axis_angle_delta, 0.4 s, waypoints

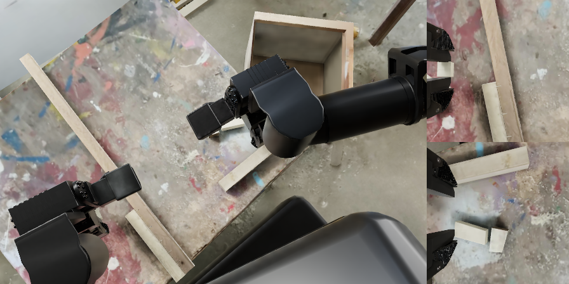R 314 -215 48, -1 0 -100, 98 -20 -1, 47. L 367 154 61, 3 0 -100, -98 22 -3, 22. Camera 171 3 877, 19 -16 -97, -64 -77 0

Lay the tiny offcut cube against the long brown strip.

right position: 4.6 -3.2 0.0; rotation: -0.05 -0.08 -1.00 6.2; gripper: 4.8
left position: 1.7 -7.6 -0.5; rotation: -0.04 0.07 1.00 7.3; gripper: 1.1
